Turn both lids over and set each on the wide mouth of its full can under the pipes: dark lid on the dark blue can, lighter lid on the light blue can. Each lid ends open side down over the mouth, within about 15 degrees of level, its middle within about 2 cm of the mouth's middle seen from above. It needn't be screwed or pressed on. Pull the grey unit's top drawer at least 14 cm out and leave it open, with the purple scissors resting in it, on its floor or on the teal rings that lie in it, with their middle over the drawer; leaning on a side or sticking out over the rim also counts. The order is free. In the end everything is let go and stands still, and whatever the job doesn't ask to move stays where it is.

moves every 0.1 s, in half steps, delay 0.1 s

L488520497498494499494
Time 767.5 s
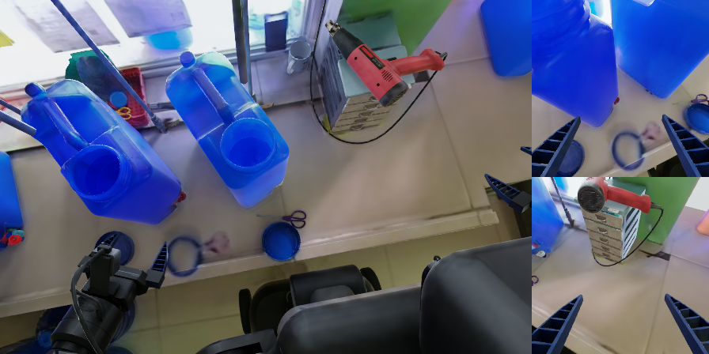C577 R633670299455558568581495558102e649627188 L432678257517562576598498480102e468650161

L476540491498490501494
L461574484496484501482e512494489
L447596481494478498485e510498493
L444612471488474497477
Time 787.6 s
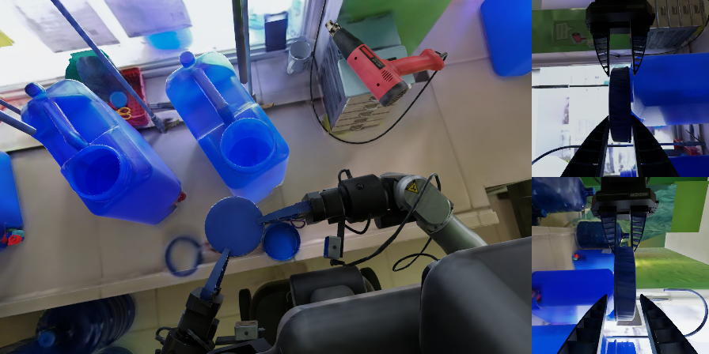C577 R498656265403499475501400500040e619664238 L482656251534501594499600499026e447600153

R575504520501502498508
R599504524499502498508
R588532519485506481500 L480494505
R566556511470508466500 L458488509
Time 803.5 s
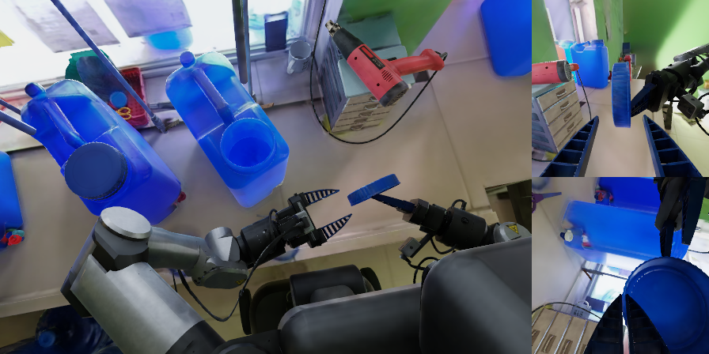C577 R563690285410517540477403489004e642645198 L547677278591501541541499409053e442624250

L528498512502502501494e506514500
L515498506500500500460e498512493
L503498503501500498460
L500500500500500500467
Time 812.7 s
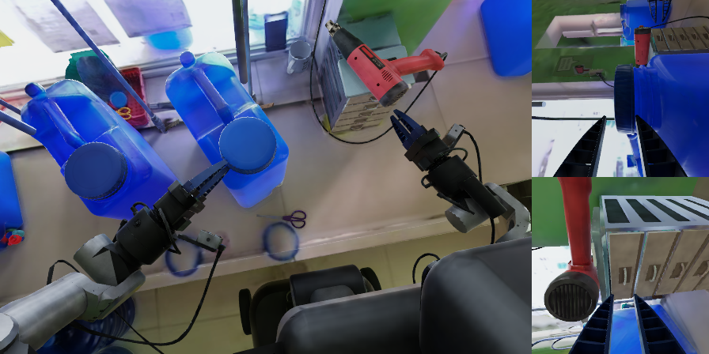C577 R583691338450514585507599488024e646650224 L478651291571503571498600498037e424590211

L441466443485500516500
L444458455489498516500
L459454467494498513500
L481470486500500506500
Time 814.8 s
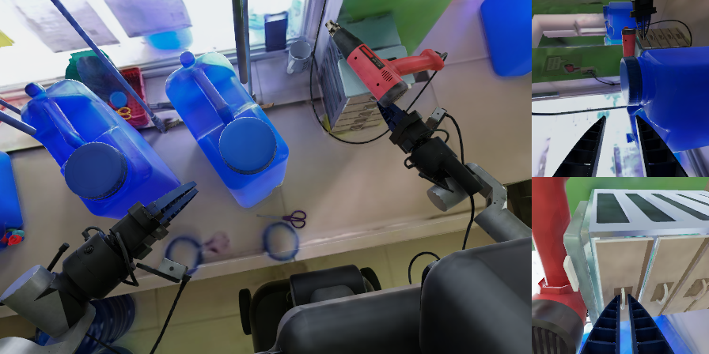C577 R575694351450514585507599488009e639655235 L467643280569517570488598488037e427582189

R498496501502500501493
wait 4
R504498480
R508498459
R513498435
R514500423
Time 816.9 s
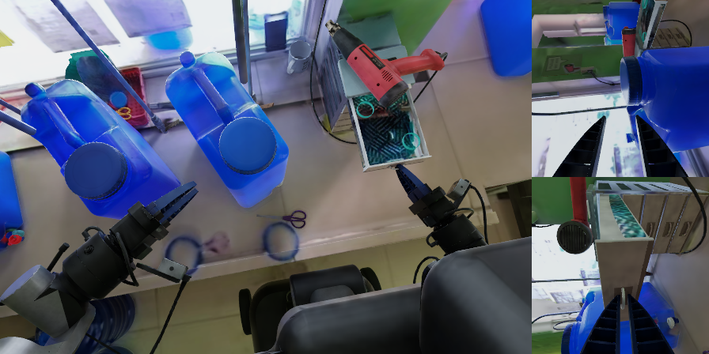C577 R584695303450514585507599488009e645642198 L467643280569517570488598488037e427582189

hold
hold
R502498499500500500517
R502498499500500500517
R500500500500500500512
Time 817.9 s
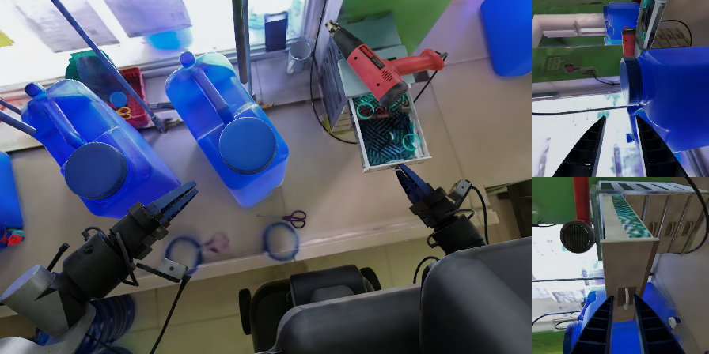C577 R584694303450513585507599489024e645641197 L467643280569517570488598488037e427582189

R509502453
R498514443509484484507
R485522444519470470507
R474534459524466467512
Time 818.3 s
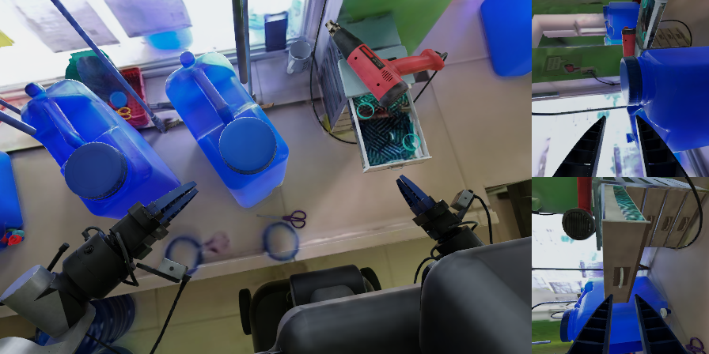C577 R584695294445513582515599495028e646639195 L467643280569517570488598488037e427582189

R463538470526464466509
R456542479526462466512
R454546480526462466508
R449550483526462466511
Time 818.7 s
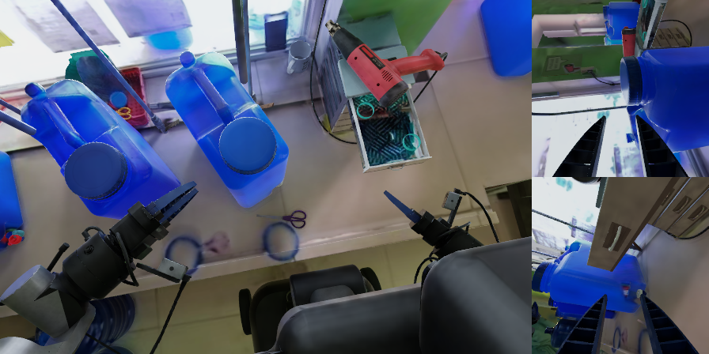C577 R575705287426516566540588524045e649641205 L467643280569517570488598488037e427582189

R446550484526462468508
R446552484528462468512e489528545
R444554484528462468508e485528544
R443554488528464468512
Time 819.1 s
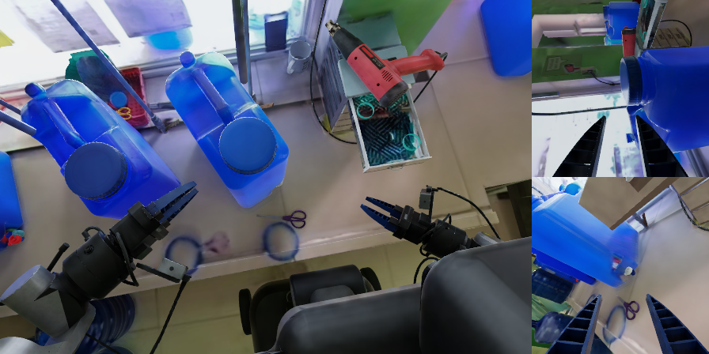C577 R564717282415524547549569553059e648646215 L467643280569517570488598488037e427582189

R441552487530464469508
R441552487529462471512
R441552487529462471508
R441552489529462471512
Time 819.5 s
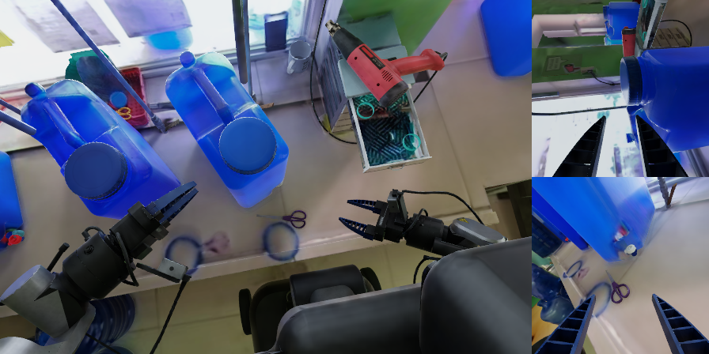C577 R553729279412537530545544578074e645651225 L467643280569517570488598488037e427582189

R439552487529460471509
R443550488531460472506
R443546490533460474500
R448540491529464477500
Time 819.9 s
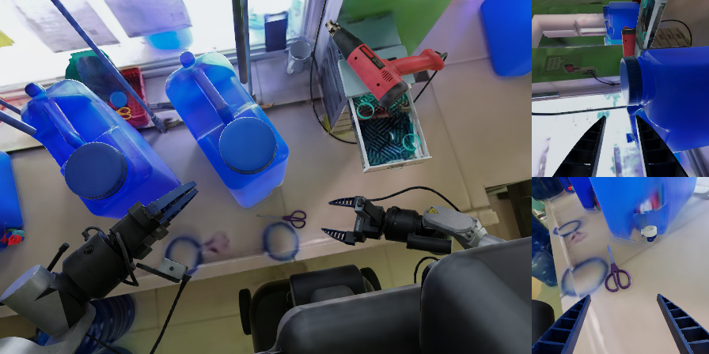C577 R543741276415551515526516595083e640653238 L467643280569517570488598488037e427582189

R456532495526468481500
R470522497518478487500
R478512498510486493500
R488506499505492497500
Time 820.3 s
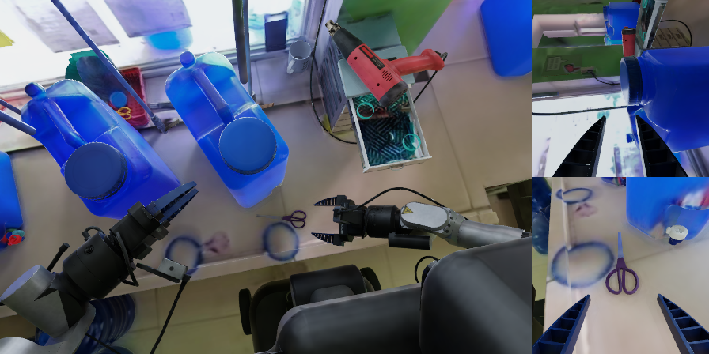C577 R537745275419558509512502599084e636654247 L467643280569517570488598488037e427582189

R494500500
hold
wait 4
R480504503
R463508506
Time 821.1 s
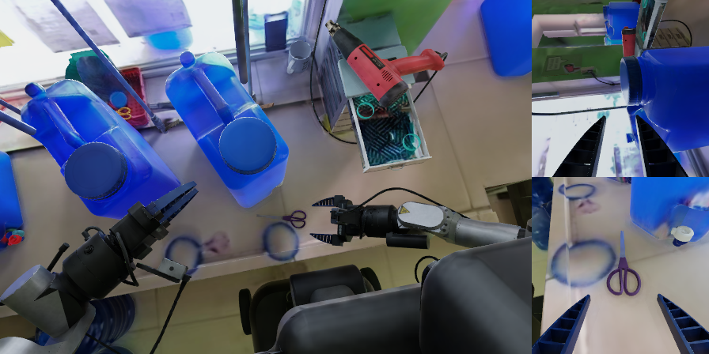C577 R535746275419558508510500600084e633655250 L467643280569517570488598488037e427582189

R450518506
R448530506501498498500
R464532502
R483530501
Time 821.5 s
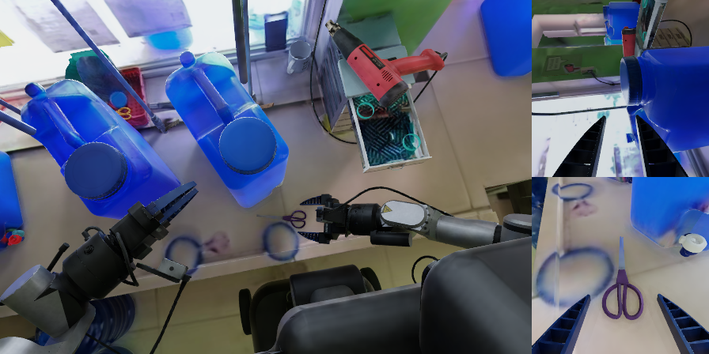C577 R526750276419559508509500600084e626658251 L467643280569517570488598488037e427582189

R498524501
R501516498
R501508498498502499460
R502504499498502499460
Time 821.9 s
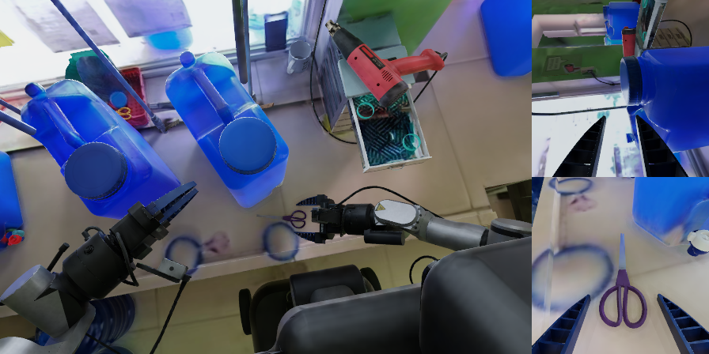C577 R525754276420559508509499600070e621661249 L467643280569517570488598488037e427582189

R502502499500500500460
R502502499500500500460
R501502498498500499460
R501502498498502499460
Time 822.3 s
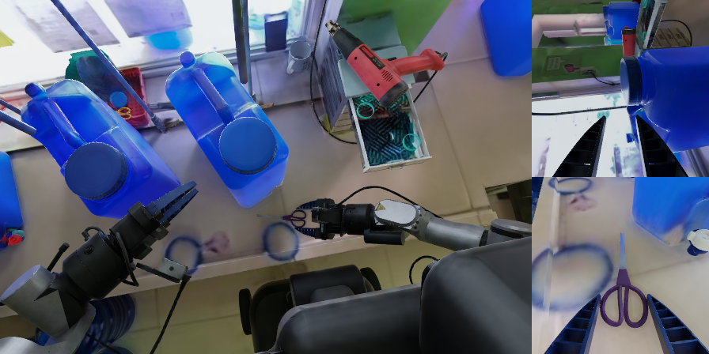C577 R525754277419559508509499600058e621661249 L467643280569517570488598488037e427582189

hold
hold
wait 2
R502478499
R502456499
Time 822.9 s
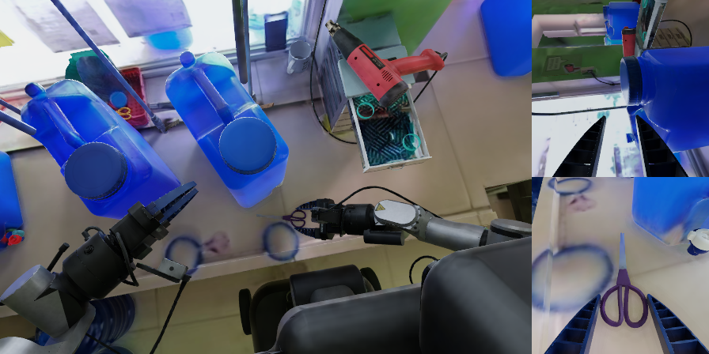C577 R525754276420559508510500599058e622660250 L467643280569517570488598488037e427582189

R515420500503498503490
R527398500505500506490
R552392500505504506490
R566392500505508506490
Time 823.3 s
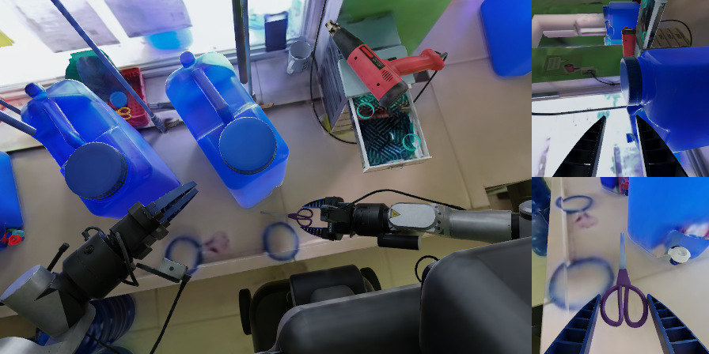C577 R530738276419557511513499599058e635650257 L467643280569517570488598488037e427582189

R577396506505512506490
R581398507503516505490
R582400513503518505490
R583400514503518503490
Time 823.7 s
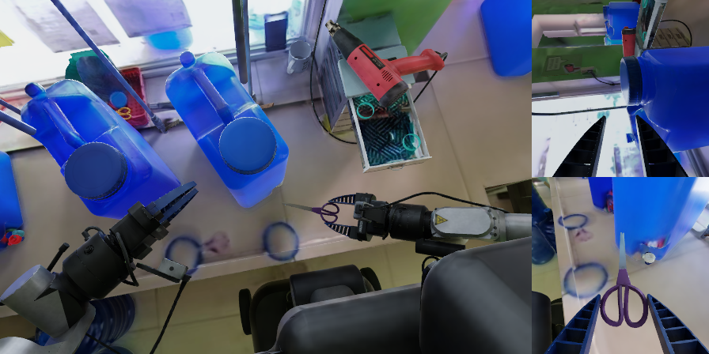C577 R546717278418554520522497597058e653633253 L467643280569517570488598488037e427582189

R585404516504520501490
R586404521504520501490
R586408527502520499490
R589412536501522496490e527414408
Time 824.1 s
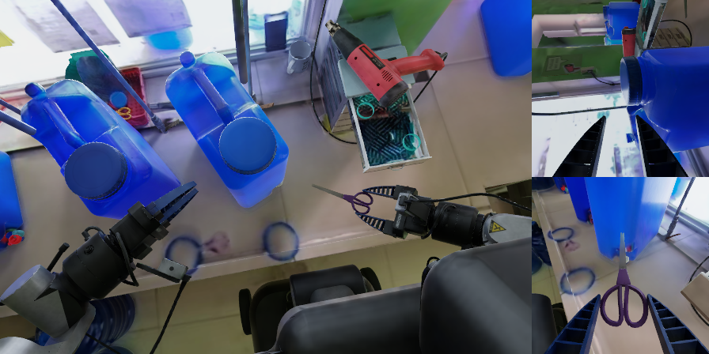C577 R563697282421552533536496593058e665616238 L467643280569517570488598488037e427582189

R585422552501522496490
R586430564501524496490e506440437
R581448582499522496490e501452475
R573466592498522493490
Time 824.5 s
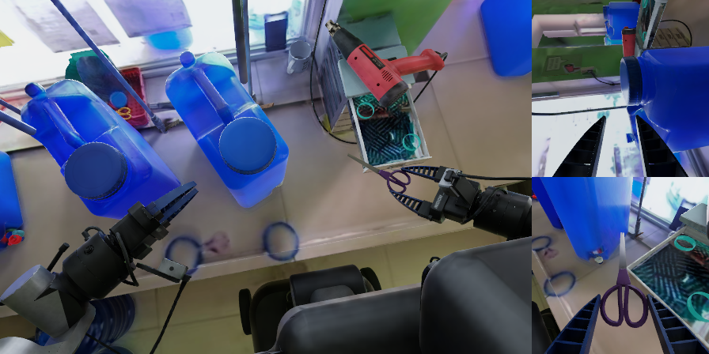C577 R582681296430554546553497585058e668600227 L467643280569517570488598488037e427582189

R557486589498518493490
R540498576495514496490e497484547
R523504557494510498490
R512504539496504499490
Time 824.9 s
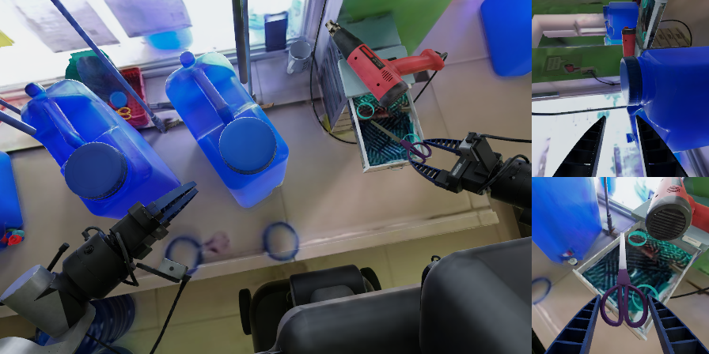C577 R591680310437558552562498578058e668595232 L467643280569517570488598488037e427582189

R503502520
R498498508
R496498501
R498498501
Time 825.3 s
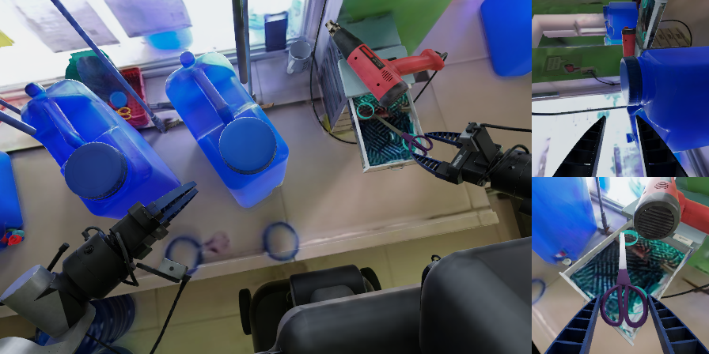C577 R592681313438559552564499577058e668595235 L467643280569517570488598488037e427582189

R498496501
R498496501
hold
hold
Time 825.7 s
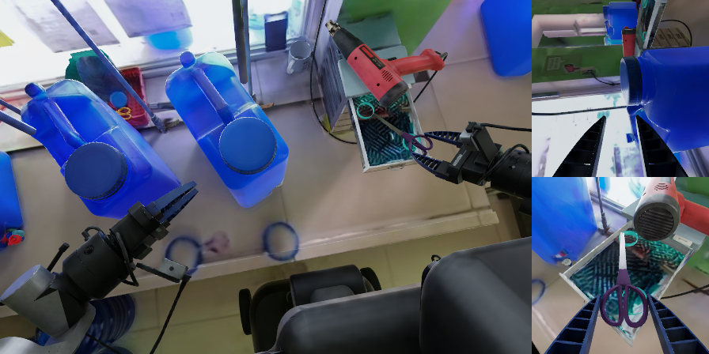C577 R592681313438559552563499577058e668596236 L467643280569517570488598488037e427582189

hold
R491512508
R485526515
R485526516
R488522513
R493510508502500499514
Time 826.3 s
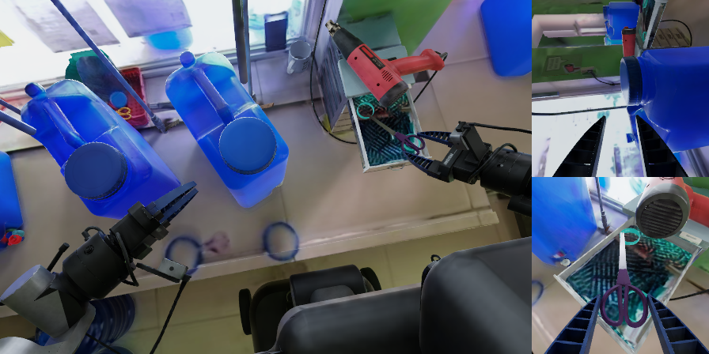C577 R590685315438559551563499577058e667598240 L467643280569517570488598488037e427582189

R499502504502500501514
R500500500500500500511
hold
hold
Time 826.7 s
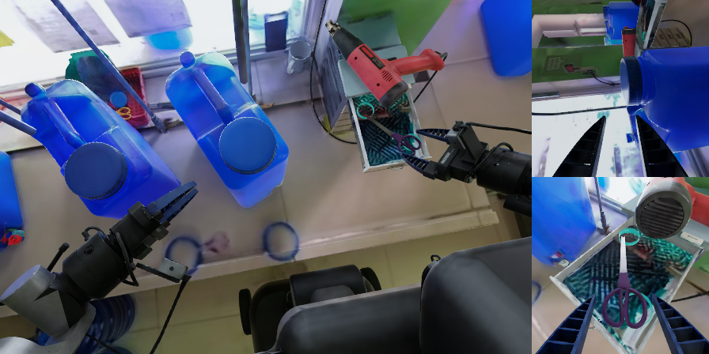C577 R589686316438559552564499577069e667599241 L467643280569517570488598488037e427582189

hold
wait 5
R503484497
R509470492
R527462485
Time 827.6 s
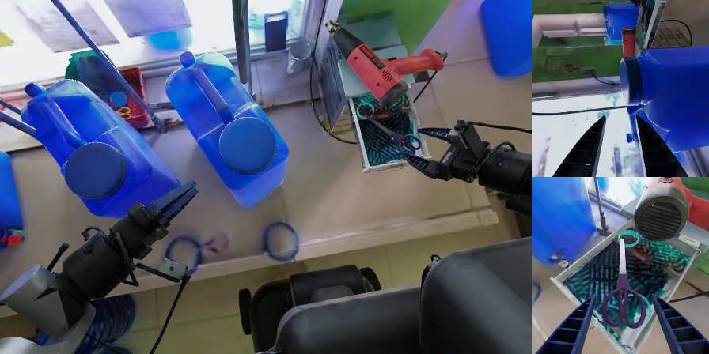C577 R590684316438558552564498577069e667597240 L467643280569517570488598488037e427582189

R545462480
R557474483
R558486488
R545492494
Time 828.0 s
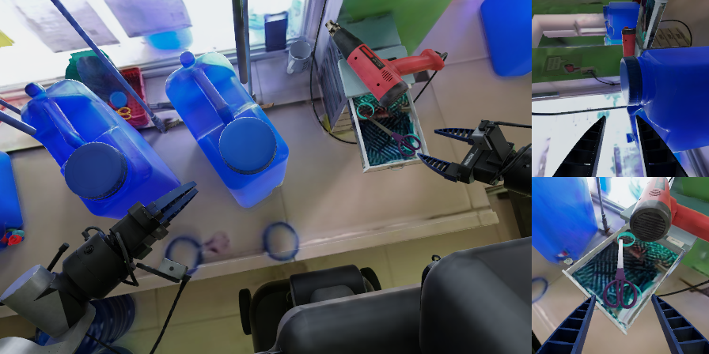C577 R598677312437559551563499578069e668596228 L467643280569517570488598488037e427582189

R532494497
R517498499
R508500500
hold
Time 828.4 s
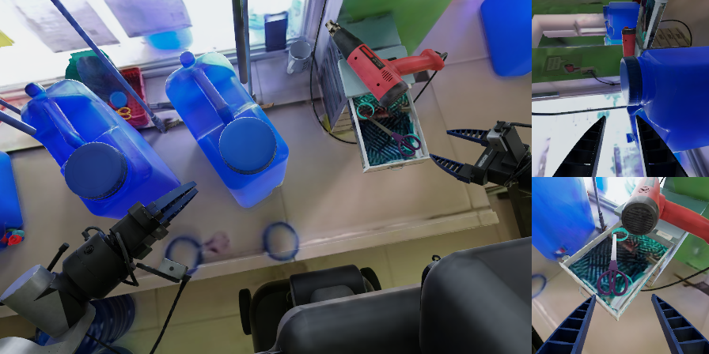C577 R602676312438559552563499577069e668597223 L467643280569517570488598488037e427582189

hold
hold
hold
hold
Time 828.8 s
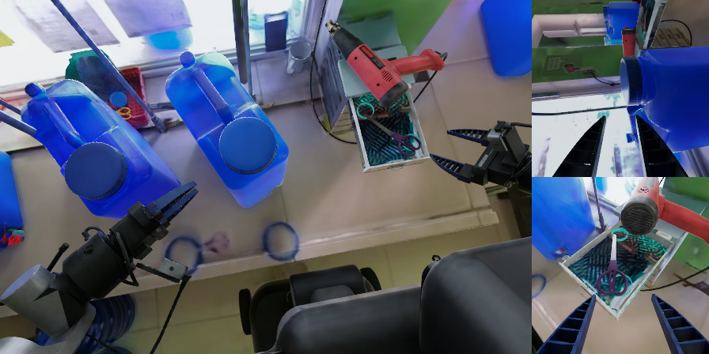C577 R602676312438559552563499577069e668597223 L467643280569517570488598488037e427582189

hold
hold
hold
hold
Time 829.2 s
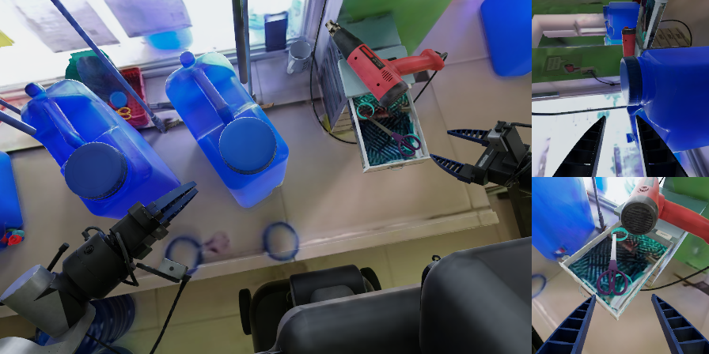C577 R602676312438559552564499577069e668597223 L467643280569517570488598488037e427582189

hold
hold
hold
hold
